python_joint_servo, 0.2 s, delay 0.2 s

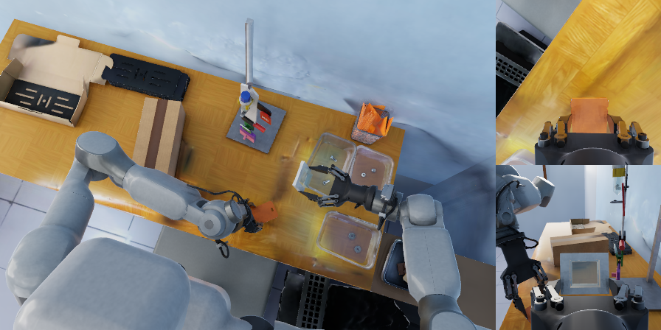R joints 53 16 -119 83 80 27 -71, 424 -239 217, 6 94 -34, 100 -7 -1, 74. L joints 2 -74 63 -114 60 -39 75, 312 -139 69, 25 -29 -93, 75 66 0, 55. Camera 123 -169 1282, 26 9 -96, 31 -95 0
right.servo_j([0.932, 0.276, -2.069, 1.452, 1.391, 0.477, -1.239])
right.gripper.move(0.074)
left.servo_j([0.036, -1.300, 1.098, -1.987, 1.055, -0.680, 1.301])
left.gripper.move(0.055)

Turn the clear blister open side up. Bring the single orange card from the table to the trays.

right.gripper.move(0.032)
left.servo_j([0.010, -1.421, 1.227, -1.830, 1.172, -0.672, 1.129])
left.gripper.move(0.014)
